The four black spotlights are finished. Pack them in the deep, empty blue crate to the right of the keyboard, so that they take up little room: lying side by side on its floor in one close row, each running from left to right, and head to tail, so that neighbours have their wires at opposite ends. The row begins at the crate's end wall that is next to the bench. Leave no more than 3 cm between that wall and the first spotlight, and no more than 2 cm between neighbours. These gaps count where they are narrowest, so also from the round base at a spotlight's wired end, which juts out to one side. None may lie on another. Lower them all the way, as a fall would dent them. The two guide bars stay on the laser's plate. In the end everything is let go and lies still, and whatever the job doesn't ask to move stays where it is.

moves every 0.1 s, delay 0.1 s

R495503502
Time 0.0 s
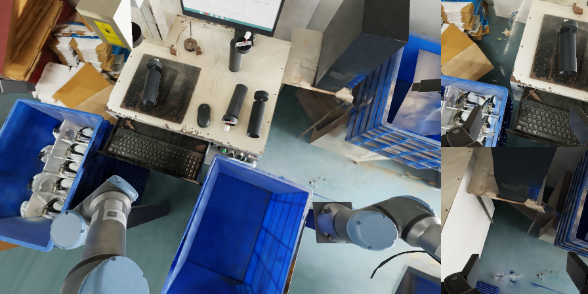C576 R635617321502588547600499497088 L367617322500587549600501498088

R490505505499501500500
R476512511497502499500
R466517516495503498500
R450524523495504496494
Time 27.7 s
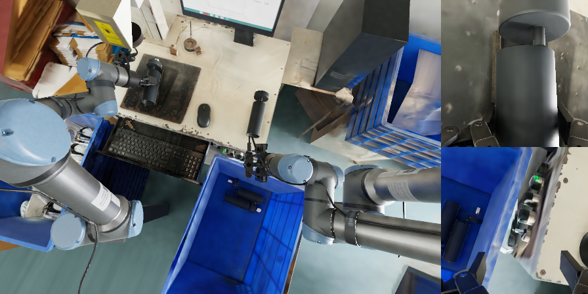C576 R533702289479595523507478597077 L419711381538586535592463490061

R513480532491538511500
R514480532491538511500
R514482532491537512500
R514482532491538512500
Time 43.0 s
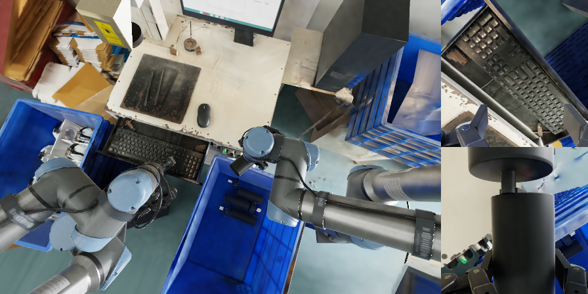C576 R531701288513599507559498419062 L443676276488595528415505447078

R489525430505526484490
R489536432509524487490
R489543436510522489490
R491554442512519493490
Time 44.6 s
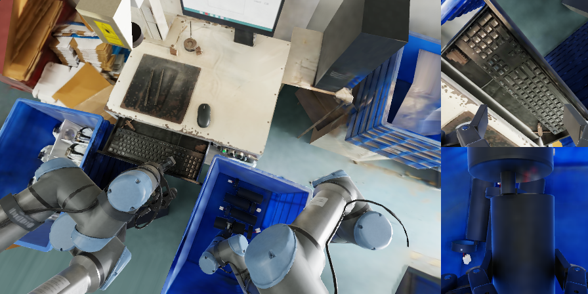C576 R515781213535588531478540411062 L443676276488595528415505447078

R499574483507507505490
R502565495505505503490
R503555501503503501490
R504536506
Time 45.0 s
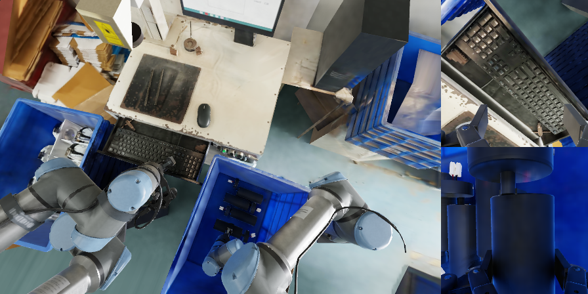C576 R514806207533588535468545417062 L443676276488595528415505447078

R504524505
R503510504
R503505503
R502501502
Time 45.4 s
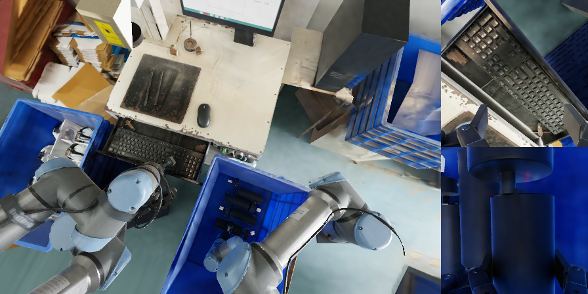C576 R514814208533588536468546417062 L443676276488595528415505447078

R502501502
R502501502
R502501502
R502501502
R501501501
hold
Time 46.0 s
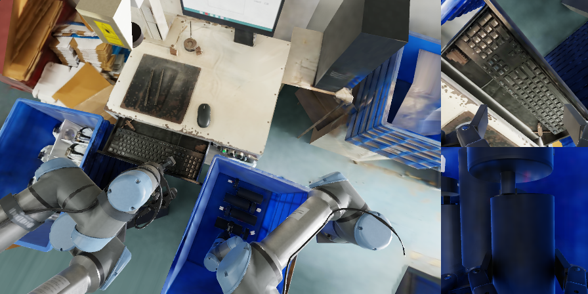C576 R514814209533587536468546417062 L443676276488595528415505447078

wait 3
R501505501
R502509503
R502515504
R502516505
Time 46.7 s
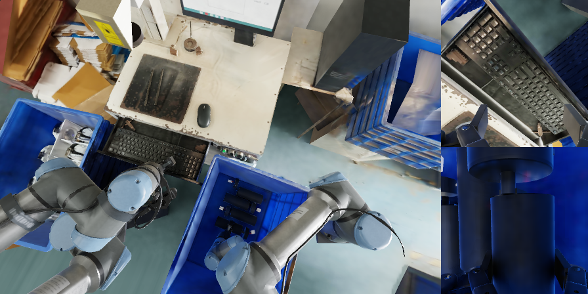C576 R515817209533587536468546417062 L443676276488595528415505447078

R501516504
R501513503
R500510502
R501508502
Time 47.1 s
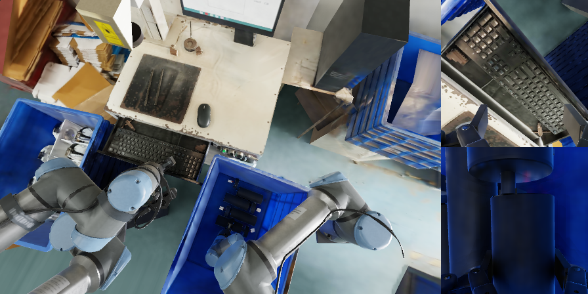C576 R516822211533587536468546417062 L443676276488595528415505447078

R500504501500500500514
R500501500500500500510
R499500500500500500510
R500500500500500500505
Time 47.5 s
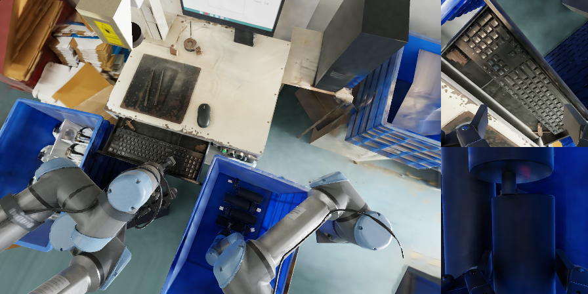C576 R516823211533587536468546417069 L443676276488595528415505447078

hold
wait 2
R498495497
R496490495
R491477490
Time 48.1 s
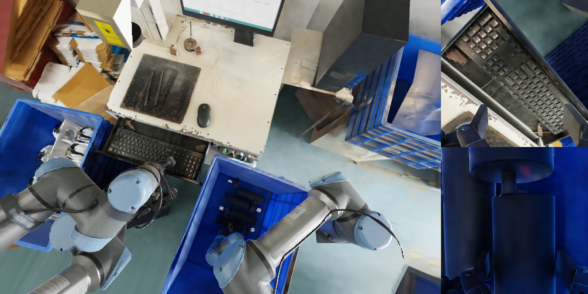C576 R516823211533587536468546417071 L443676276488595528415505447078

R488469487
R489455488500502501500
R493447491500505502500
R504435503501511503500
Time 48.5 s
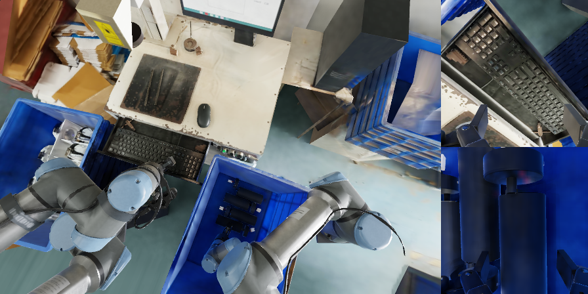C576 R512810207533587536467546418071 L443676276488595528415505447078

R513430512501515504500
R523429524502519505500
R527432527501520505500
R531435532502522505500
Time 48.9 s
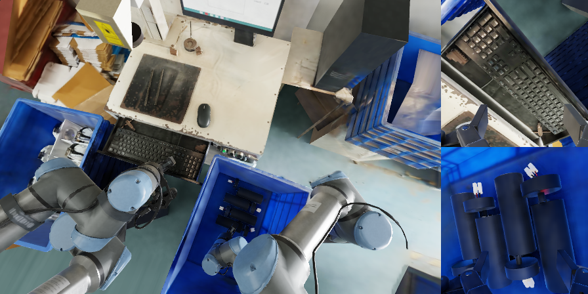C576 R518786212535588531450546427071 L443676276488595528415505447078

R532436533502523505500
R534438534503524506500
R534439535503524506500
R536440536504525506505
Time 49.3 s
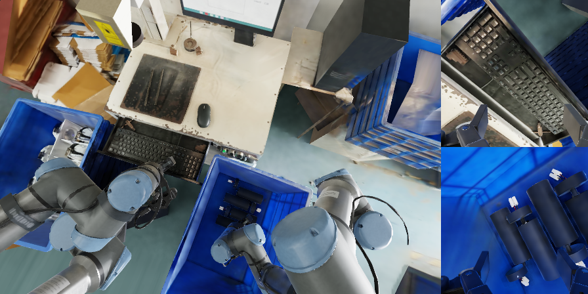C576 R530762225537590523428544446071 L443676276488595528415505447078

R536440536504527506505
R537441537504528506506
R537442537505529506500
R538443538506530507500
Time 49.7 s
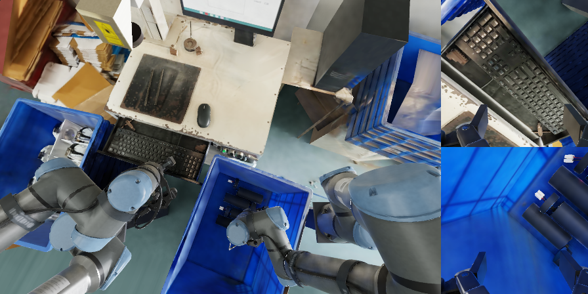C576 R543741238537592515411540476076 L443676276488595528415505447078

R538444538506532507500
R539444539507534507500
R539445540507535507500
R539447538508535507500
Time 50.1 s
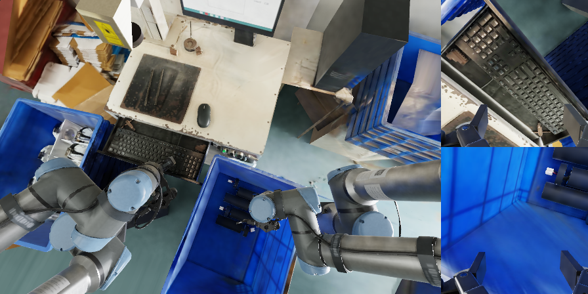C576 R558720252534594508407532518077 L443676276488595528415505447078

R538449538508535507500
R531458531507530505500
R524465526506526505500
R515478516504516503500
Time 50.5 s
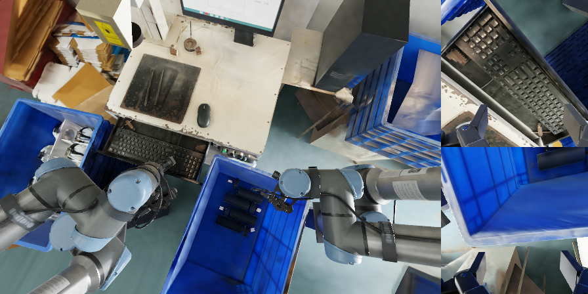C576 R571703265529595504421522557077 L443676276488595528415505447078

R510484511503511503500
R504493504502504501500
R501497502
hold
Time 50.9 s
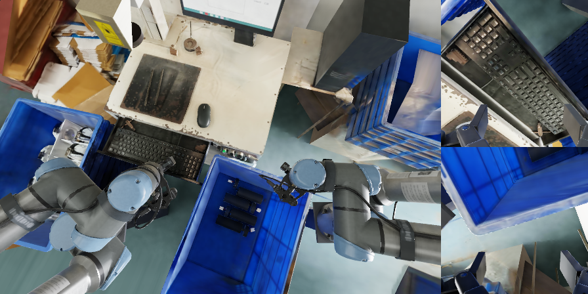C576 R574698269527596504428518567077 L443676276488595528415505447078

hold
hold
hold
hold
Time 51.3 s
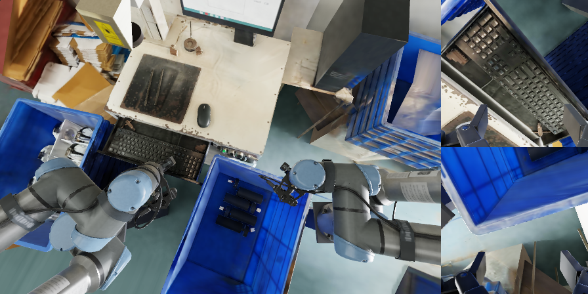C576 R574698269527596504428518567077 L443676276488595528415505447078

hold
hold
hold
hold
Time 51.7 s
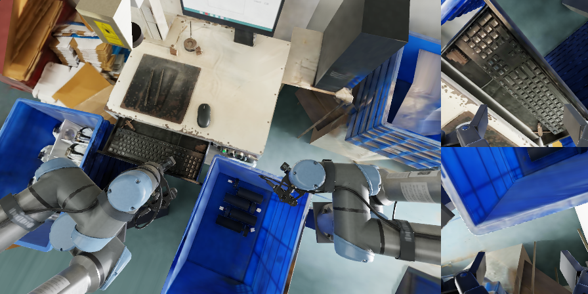C576 R574698269527596504428518567077 L443676276488595528415505447078

hold
hold
hold
hold
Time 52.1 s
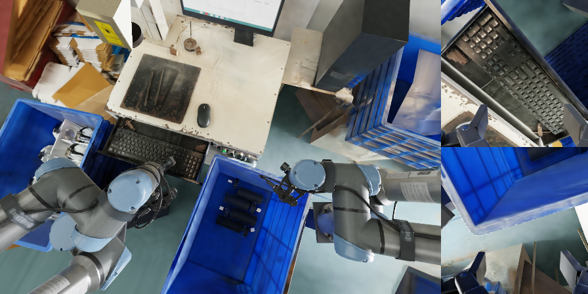C576 R574698269527596504428518567077 L443676276488595528415505447078

done
